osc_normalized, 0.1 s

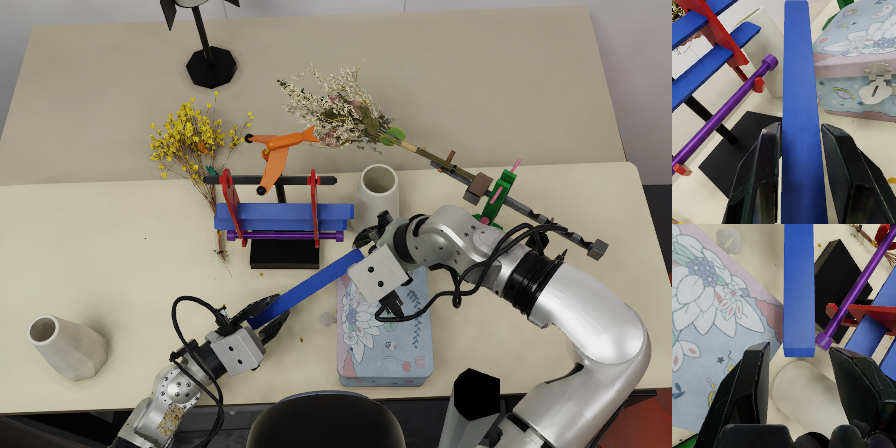R 309 -51 148, 23 49 -84, 70 52 49, 33. L 266 69 86, 64 -75 -13, -70 -51 -50, 21. Camera -9 -3 864, 46 -2 -89, -5 -100 -1

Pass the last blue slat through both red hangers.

[0.004, 0.011, -0.016, 0.002, 0.004, -0.002, 0.19, 0.000, 0.000, 0.000, 0.000, 0.000, 0.000, 1.00]
